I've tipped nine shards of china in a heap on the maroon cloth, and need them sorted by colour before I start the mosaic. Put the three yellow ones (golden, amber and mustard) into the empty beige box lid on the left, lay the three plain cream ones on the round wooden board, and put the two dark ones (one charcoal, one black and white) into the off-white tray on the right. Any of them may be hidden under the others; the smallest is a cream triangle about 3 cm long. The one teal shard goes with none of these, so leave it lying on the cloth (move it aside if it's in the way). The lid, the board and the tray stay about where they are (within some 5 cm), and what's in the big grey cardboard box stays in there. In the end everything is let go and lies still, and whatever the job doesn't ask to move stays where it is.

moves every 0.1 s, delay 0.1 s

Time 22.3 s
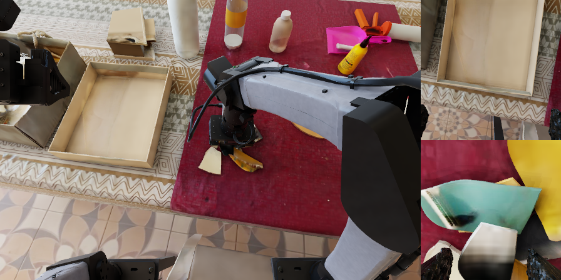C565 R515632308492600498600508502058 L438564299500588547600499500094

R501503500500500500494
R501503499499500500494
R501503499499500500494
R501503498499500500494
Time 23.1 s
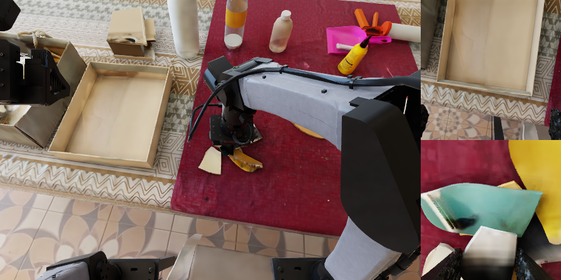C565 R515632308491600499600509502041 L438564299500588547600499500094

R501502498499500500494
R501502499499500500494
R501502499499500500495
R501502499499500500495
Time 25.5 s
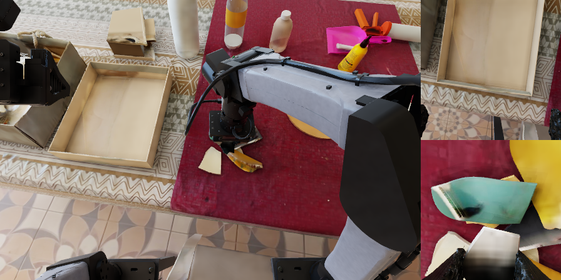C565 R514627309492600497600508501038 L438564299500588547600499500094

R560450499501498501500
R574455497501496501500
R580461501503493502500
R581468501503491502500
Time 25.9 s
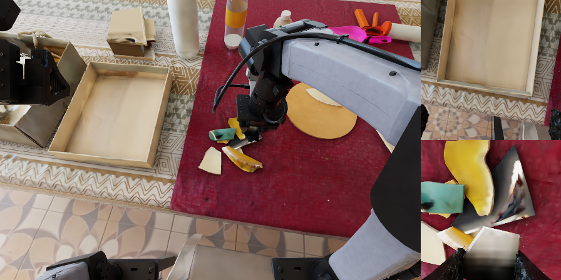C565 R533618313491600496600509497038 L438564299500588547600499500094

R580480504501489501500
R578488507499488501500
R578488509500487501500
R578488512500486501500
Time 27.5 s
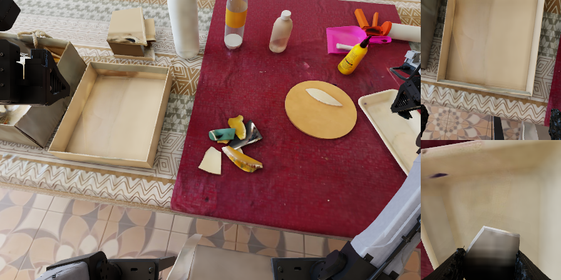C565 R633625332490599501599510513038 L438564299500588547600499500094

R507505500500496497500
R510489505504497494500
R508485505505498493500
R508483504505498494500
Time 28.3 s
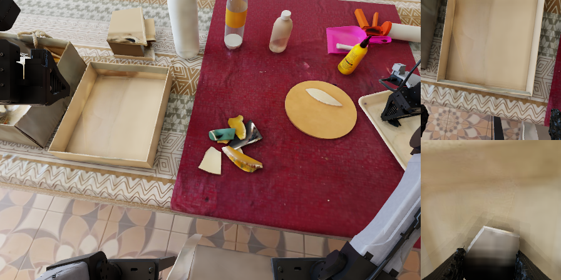C565 R633634331487599498598513516038 L438564299500588547600499500094

R502502501499498497500
R502502501499498497500
R503502501499498497500
R502502501499498498500
R502502501499498498500
R503502502500498497500
R502499500499498498516 L510501498501496499500
R499497496498498499516 L521502495502492498500
R497485496499499501510 L537517497497486497494
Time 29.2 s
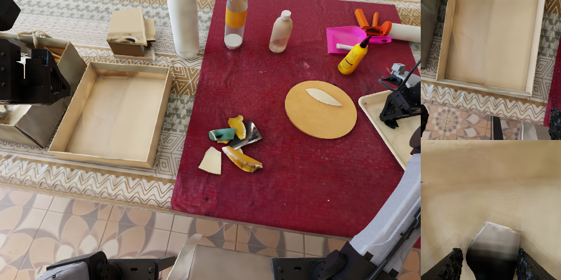C565 R632633331486599497598514516048 L440564299501589546600499501094

R498474496502500502500 L545527500493479496494
R501448498508502499500 L552537503491471495491
R500424498514503497500 L555543505489465495494
R487413494518503497500 L558546506488461495491
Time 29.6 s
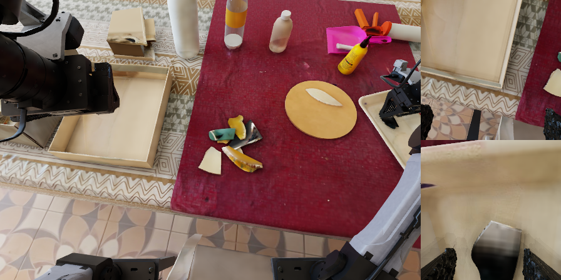C565 R632631332485599499598515516053 L459572297501593538599495511085

R473400492522504496500 L559545507489459495494
R454407485523504496500 L562541506490458493492
R445422482523504496500 L566538505490459491494
R435439476520504499500 L568537504490460491492
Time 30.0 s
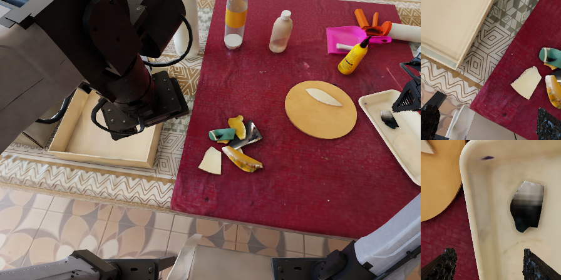C565 R623611324484598511598514513053 L481587298496597522591494541075

R432448474518504501500 L571535505491461491494
R434450473518505502500 L573537502490462491492
R436450471517506502500 L573539501488463491494
R444453475516506501500 L567539499489467492494
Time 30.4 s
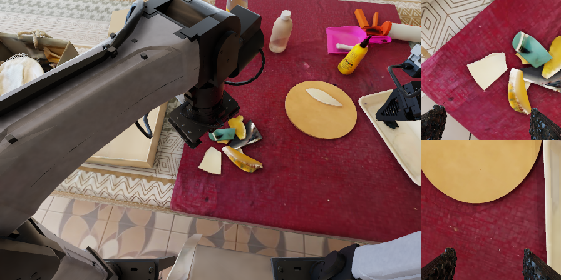C565 R600601311481596521598517512053 L504600300498599511572494569065

R450458479515506501500 L561539498489471493500
R463467485512505501500 L550536497492480496500
R472474488510504501500 L544534496495487498500
R487485496506504500500 L531528495496492500500
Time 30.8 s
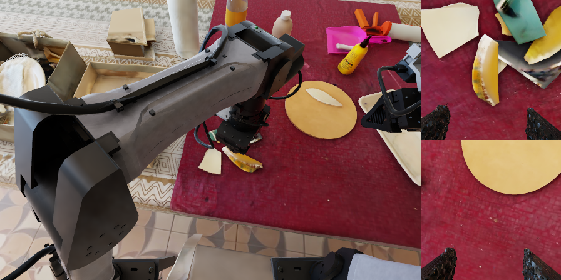C565 R586592303480593529598518509053 L523613301502600503553497585060

R497495500502503499500 L522522494497495501500
R500494502502502499500 L508516495498497503500
R501493502503501498500 L498513496498498506500
R500493502503501498500 L495511496498498506500
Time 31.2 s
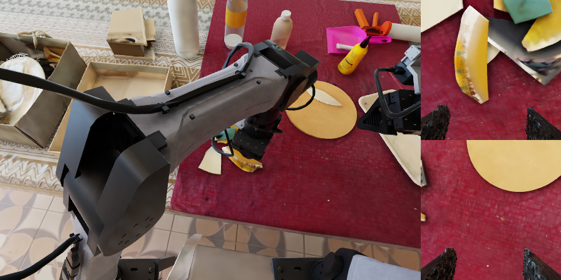C565 R584593302479593529598520507053 L530618300502600502550497587060

R500492502503501498500 L494510495498499506500
R500492502503501498500 L495509495498499505500
R500492502503501498500 L495508495498500505500
R500492502503501498500 L495508496498500505500
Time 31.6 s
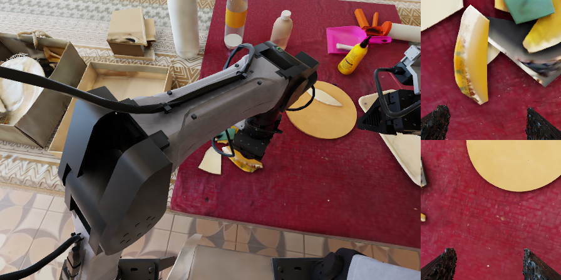C565 R584593302479593529598520506053 L530619300502600501549498587060

R500492502504500497500 L494508495498500505500
R500492502504500497500 L494508495498500505500
R500492502504500497500 L495508495498500505500
R500491502504500497500 L495508495498500505500
R500491502504500497500 L495508495498500505500
R500491502503500497500 L495508495498500505500
R500491502503500497500 L495508495498500505500
R500491502503500497500 L494508496498500505500
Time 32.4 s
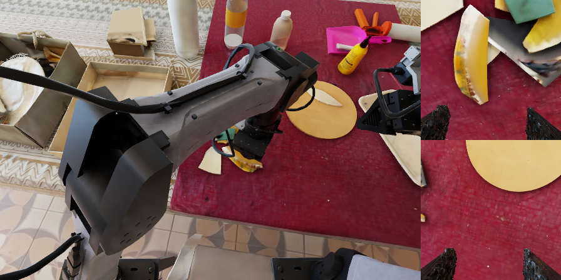C565 R584593302479593529598520506053 L530619300502600501549498587060

R500491502504500497500 L494506496498500504500
R501491502504500497500 L494503497499500504500
R501491502503500497500 L494501497499500503500
R501491501503501498500 L494500497499500503500
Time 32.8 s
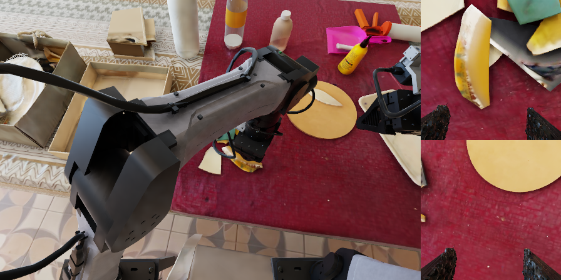C565 R584593302479593529598520507053 L530621300500600501549499587060

R501491501503501498500 L495501497499500503500
R501491501503500498500 L495501497499500503500
R501491501503500497500 L495501497499500503500
R501491501503500497500 L495501497499500503500
R501491501503500498500 L495501497
R501491501503500498500 L495500497
R501491501503500497500 L496500498
R501491501503500497500 L497500499
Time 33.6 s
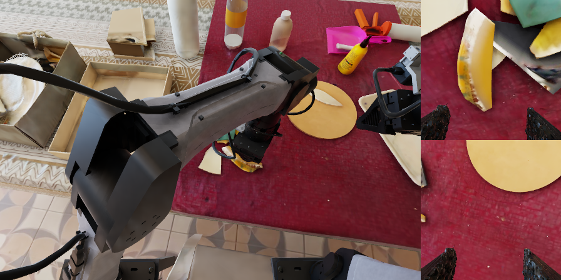C565 R584593302479593529598520506053 L529621299498600500549500587060

R501491501503500498500
R501491501503500498500
R501491501503500497500
R501491501503500497500 L502503499502499497500
R501491501503500497500 L505506499504499495500
R501491501503500498500 L505511497504499495500
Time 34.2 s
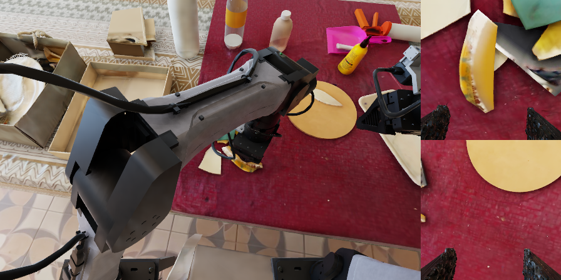C565 R584593302479593529598520506053 L528623299497600500549502587060

R501491501503500498500 L507507499505500493500
R501491501503500498500 L507504502506500493500
R501491501503500498500 L506503503506500493500
R501491501503500498500 L506499504505500493500
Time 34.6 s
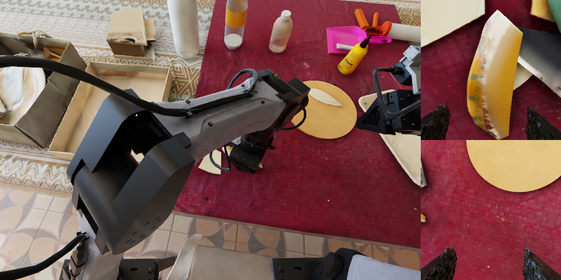C565 R584593302479593529598520506053 L527631296495600498549504587060

R501491501503500498500 L506496504505500493500
R501492501503500498500 L506495504505500494500
R501492501503500498500 L504496503504500495500
R500493500503500498500 L504498503503500496500
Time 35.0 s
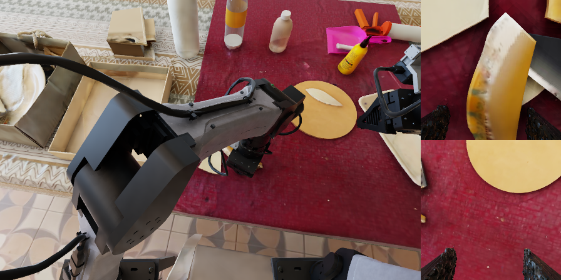C565 R584592302479593530598520507053 L526634295495600498549504587060

R501494501 L503503502502500497500
R501495501 L503503502502500497500
R501496501 L503503502502500497500
R501496501 L503502502502500497500
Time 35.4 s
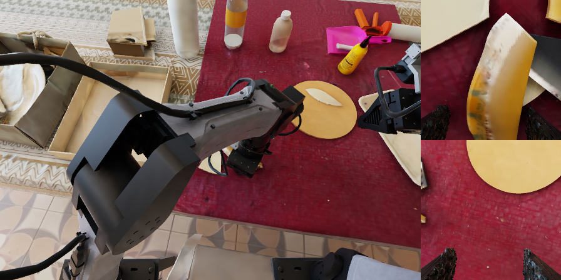C565 R584592302480593530598519507053 L526634295495600498549504587060

R501496501 L503502502502500497500
R501496501 L503503502502500497500
R501496501 L503502502502500497500
R501496501 L503502502502500497500
R501497501 L503502502502500497500
L503502502502500497500
L503503502502500497500
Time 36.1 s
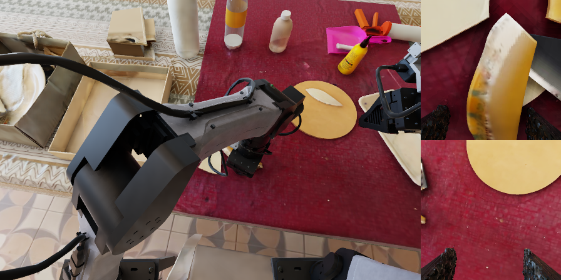C565 R584591302480593532598518507053 L526634295495600498549504587060

L503502502502500497500
L503503502502500497495
L503503502502500497495
L502502501501500497494
L502502500501500498494
L502502499501500498494
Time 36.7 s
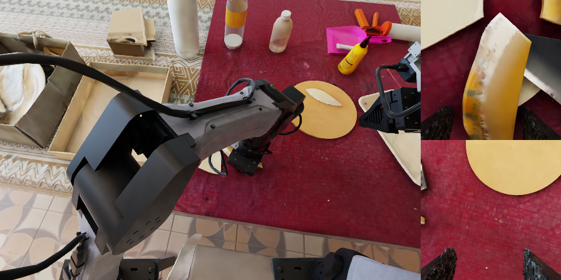C565 R584591302481593532598518507053 L527635296496600499549502587053

L501502499500500498494
L500502498500500498494
L500502498500500498494
L500502497499500499494
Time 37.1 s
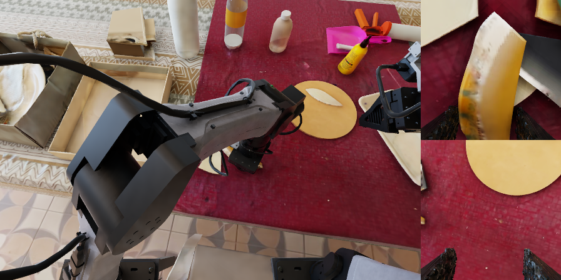C565 R584591302481593532598518507053 L527635296497600500548501587045

L499502496499500499494
L499501496499500499494
L499502496499500499494
L499502496499500499494
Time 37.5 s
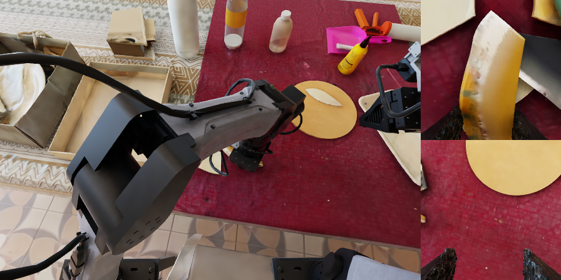C565 R584591302481593532598518507053 L527635297497600501548501588039

L499502496499500499495
L499502496499500499507
L499502496
L499502496
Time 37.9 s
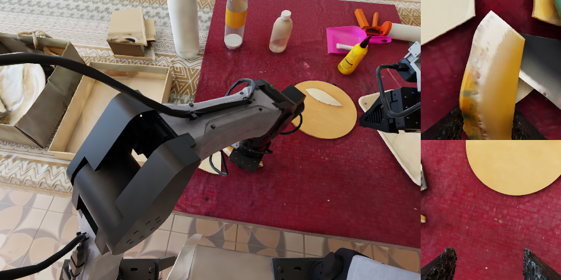C565 R584591302481593532598518507053 L527635297497600501548501588038

L499501496
L499501496
L499501496
L499502496
L499501496
L499501496
L497491494497500501500
L494481492496500502500
L494463496497500501500
L496445502499499498500
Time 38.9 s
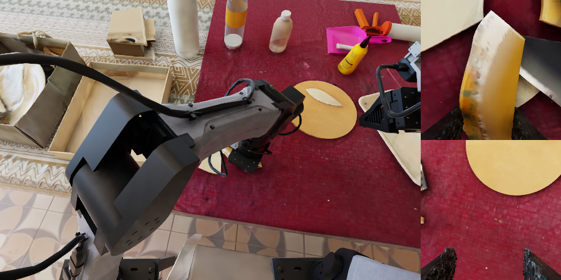C565 R584591302481593532598518507053 L526634295495600499548503588038

L487434512501499495500
L472431516502498495500
L450431521501498496500
L437432528501498496500
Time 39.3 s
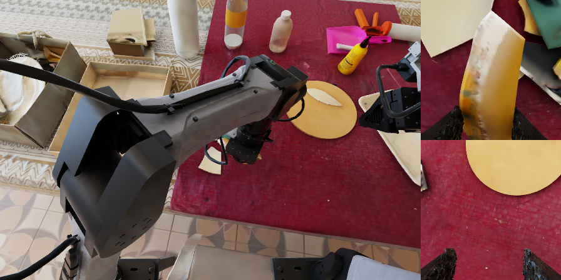C565 R584591302481593532598518507053 L522622298495600498547504588038

L431443534502500496500
L429455536502501496500
L429475537500503497500
L430490539498504498500
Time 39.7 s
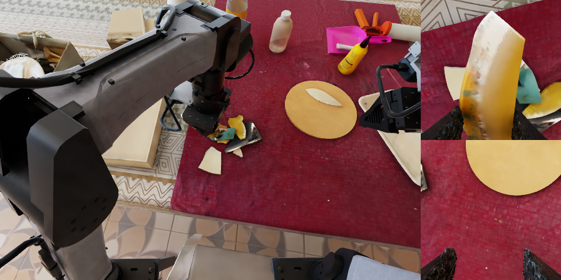C565 R584591302481593532598518507053 L500611310495600498540504592038

L431492540499505497500
L432493541499505497500
L433496541498505497500
L433496541498505497500
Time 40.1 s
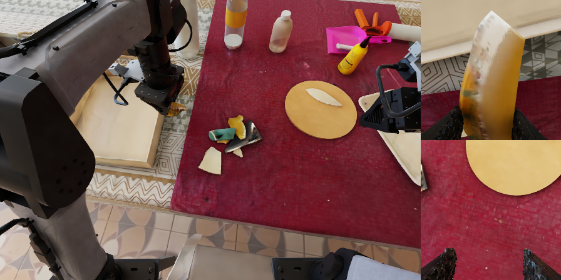C565 R584591302481593532598518507053 L475609324496600497537505593038

L433497540499505497500
L434497539500505497500
L444508542505505497500
L454518547509505498500
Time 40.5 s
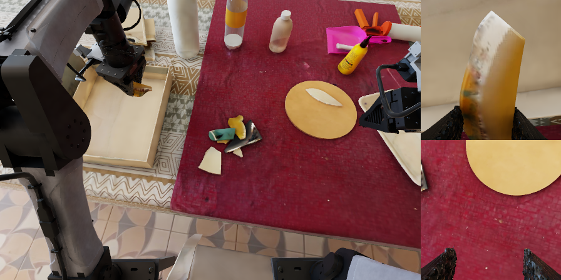C565 R584591302481593532598518507053 L452610339497600498536503593038

L472534532507506498500
L483543526507505498500
L492541516505505498500
L494535513504503498500
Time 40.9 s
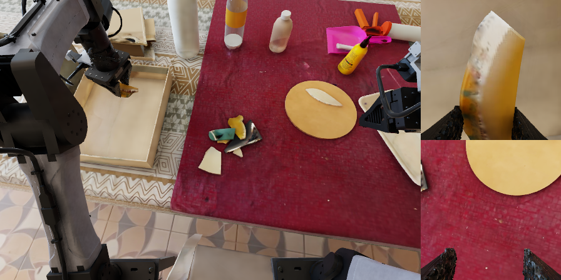C565 R584591302481593532598518507053 L442622344498600497537504593038

L496523515506503499500
L497520512505502499500
L499516509504502499500
L500512508503502499500
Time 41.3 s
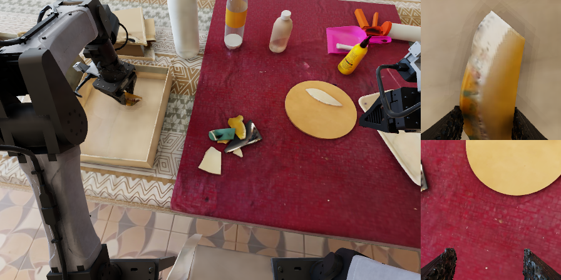C565 R584591302481593532598518507053 L442631344498600497539504592038

L500507509503502499500
L499504509503502499500
L498504508503502499500
L497503508503502499500
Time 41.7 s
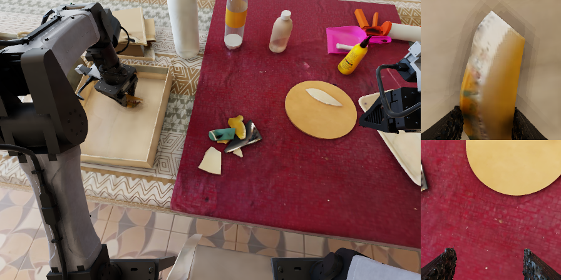C565 R584591302481593532598518507053 L442632344498600497539504592038

L497503508503501499500
L497503507503501499500
L498503507503501499500
L498502507502501499500
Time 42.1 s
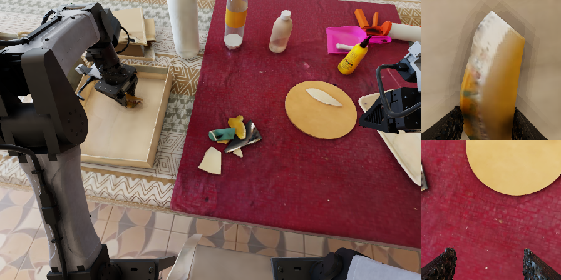C565 R584591302481593532598518507053 L442633344498600497539503592038

L498501507503501499500
L497501507503501499500
L497501507503501499500
L497501507503501499500
L498501507503501499500
L498501507503501499500
L499501506
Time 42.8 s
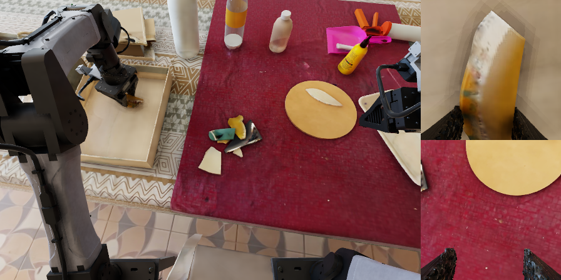C565 R584591302481593532598518507053 L442633345498600498539503592038

L499501505
L499501505
L499501504
L500501503
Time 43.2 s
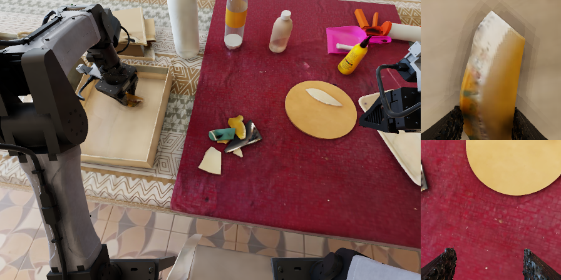C565 R584591302481593532598518507053 L442633345498600499540502592038

L500501502
hold
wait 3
R489504503499493498500 L500501500500500499516
R478507506499486496500 L500501499499500499516
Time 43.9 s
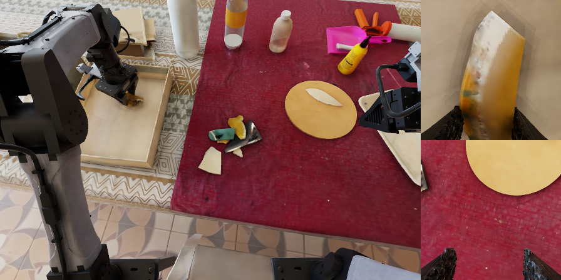C565 R584591302481593532598518507053 L442633346498600500541501591041

R461513510498474493500 L500476496501506500510
R452519511498467491500 L500451492504511500500
R445523513497461489500 L501429494509520500500
R444528514496458487500 L502407499516527499500
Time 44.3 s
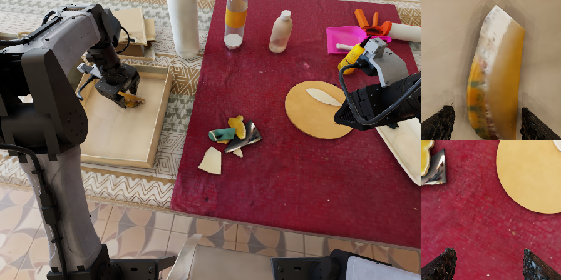C565 R570591306479594528593510535053 L442632344498600498546503589053

R443533514494457486500 L509396492524537500500
R445534515494457485500 L516399480529543501500
R446531513493457485500 L524420451526545502500
R447530510492456485500 L529439438524545502500
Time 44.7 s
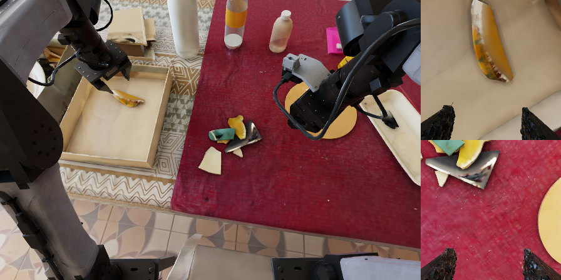C565 R549598309480597515568502574053 L444609338501599515573489568053

R448532506490456484500 L533454432521545502500
R449534502489455483500 L536459432521545502500
R450536502489456483500 L533464436518541501500
R452537502489456483500 L529468437514537501500
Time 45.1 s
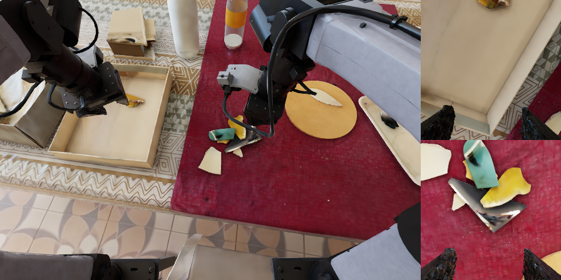C565 R527605315488599506526497596053 L453598313509596526594483530053

R458538505492468487500 L522474454512529500500
R464538506494481490500 L518481464509522500500
R477533504495491493500 L510492486506514501500
R484529505496497495500 L506498502504508502500
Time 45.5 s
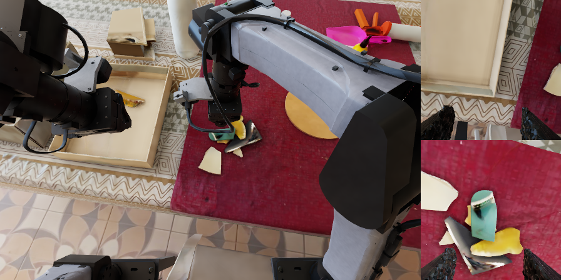C565 R509612319495600503494497600053 L458592300516593532598483503053

R495526499495499495500 L503498507504504501500
R502526496494500494500 L503497507504503500500
R505524494494500494500 L503494506505502500500
R506523494494501495500 L503493505505501500500
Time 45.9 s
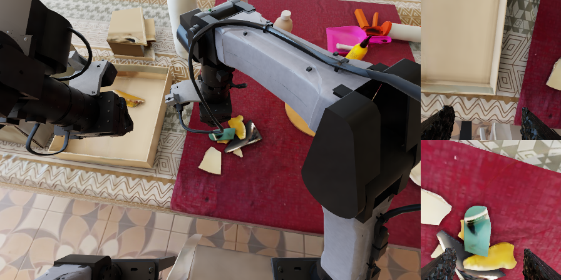C565 R506615320495600503491497600053 L458593299516594530599484498053

R506522494494501495500 L503494505505501500500
R506522493494501495500 L503494505505501500500
R506522493494501495500 L502494505505501500500
R506522493494501495500 L503494505505501500500
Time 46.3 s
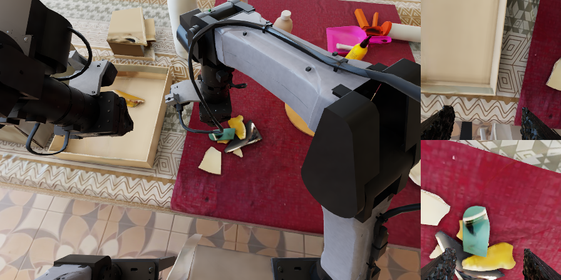C565 R506615321495600503491496600053 L458593299516594531599484498053

R506522492493501495500 L503494505505501500500
R506522492493501495500 L503493505505501500500
R507522492493501494500 L502494504504501500500
R507522492493501494500 L502493504505501500500
R507522492493501495500 L503493504505501500500
R506522492493501495500 L503494504504501500500
R506522492493501495500 L503494504504501500500
R507522492493501494500 L502494504504501500500
R507522492493501494500 L502493504505501500500
R507522492493501495500 L502493504505501500500
R506522492493501495500 L503493504505501500500
R506522492493501495500 L502494504504501500500
R507522492493501495500 L502493504504501500500
R507522492493501495500 L503494504504501500500
R507522492493501494500 L503493504504501500500
R507522492493501494500 L502493504505501500500
R507522492493501495500 L503493504505501500500
R506522492493501495500 L503493504505501500500
R506522492493501495500 L502493504505501500500
R505531494494502495500 L502493504505501500500
R504541496496503496500 L502493504505501500500
R505548494495504496500 L502493504505501500500
R506549491494504496500 L502493504505501500500
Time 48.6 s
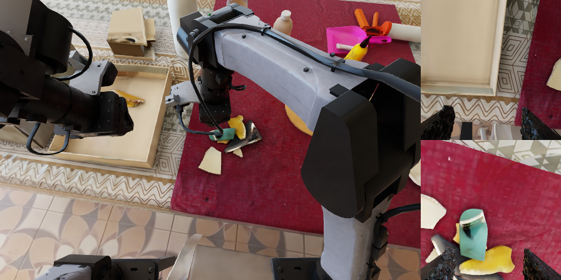C565 R506617321495600504492495600053 L459593300516594531599484498053

R506544491494503496500 L502494503504501500500
R507542490494502496500 L502494502504501500500
R508538489494502495500 L501495501
R508536488493502495500 L501495500
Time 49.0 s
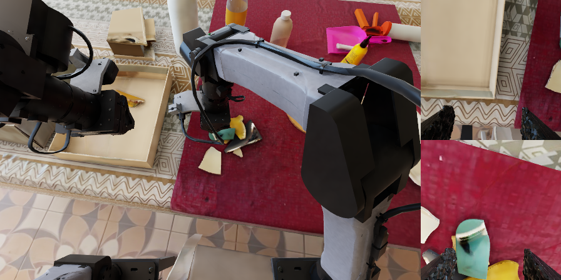C565 R506624321495600505493495600053 L459593301516593532599484497053

R509533487493502495500 L501495500
R510533486492502494500 L501495500
R510531486492502494500 L500495500
R509527487493502494500 L500495500
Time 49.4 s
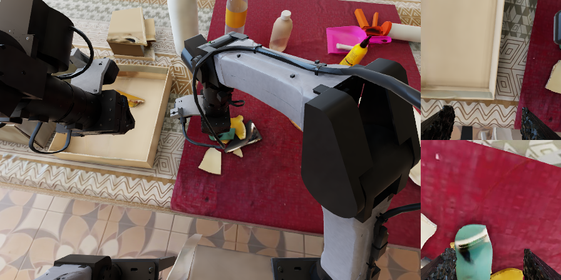C565 R506627320495600504493495600053 L459593301516593532599484497053

R509527487492502494500 L500495499
R509526487492502494500 L500495499
R509526487492501494500 L500495499
R509526488492501494500 L500495499
R509526488493501494500 L500495499
R509525488493501495500 L500495500
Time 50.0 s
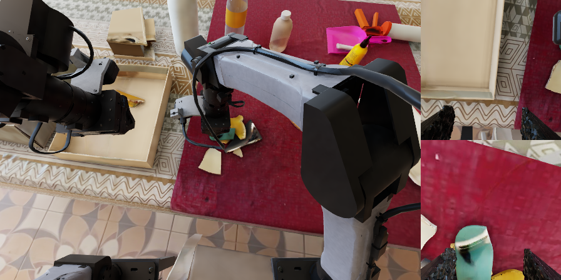C565 R506627320495600504494495600053 L459593301516593533599484496053

R509525488493501495500 L500496500
R509525487492501494500 L500498500
R509524487492501494500
R509524487492501494500
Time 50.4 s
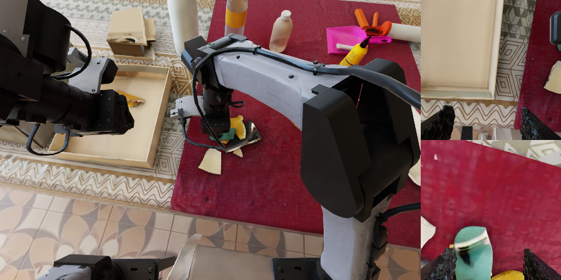C565 R506628320495600505494495600053 L459592301516593534599484496053

R509524487492501494500
R509524487492501494500
R509521488493501495500
R508514489495501496500
R505506493497501498500
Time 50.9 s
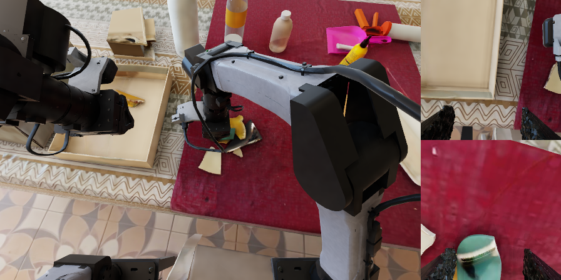C565 R507633319498600500494500600053 L459592301516593534599484496053

R503502496
R503501496
R503501496
R503501496
R503501496
R503501496
R502501497
R502501497
R502500497
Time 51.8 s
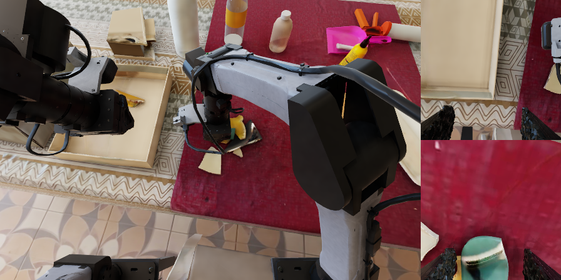C565 R508634318499600499494501600053 L459592301517592534599484496053

R502500498
R501500498
R501500498
R501499498
R501499498499500499495
R501499498499500499495
R501499498499500499494
